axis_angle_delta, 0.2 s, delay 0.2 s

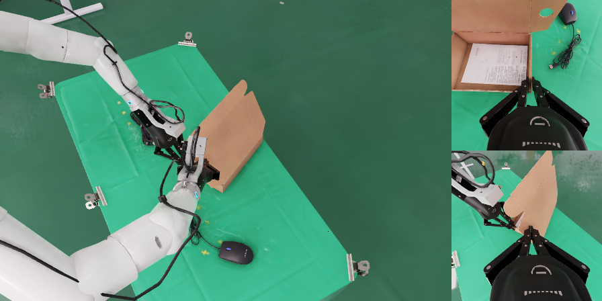R 520 -108 163, 49 60 -63, 78 -63 0, 0. L 500 -14 40, 27 -56 -78, -91 -42 0, 9. Camera 246 -690 1122, 30 50 -82, 86 -51 0

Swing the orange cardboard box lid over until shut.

right position: -1.1 3.8 -2.5; rotation: -0.37 0.29 0.88 4.1
left position: -1.0 2.3 2.5; rotation: 0.95 0.29 -0.12 0.5; gripper: 5.4
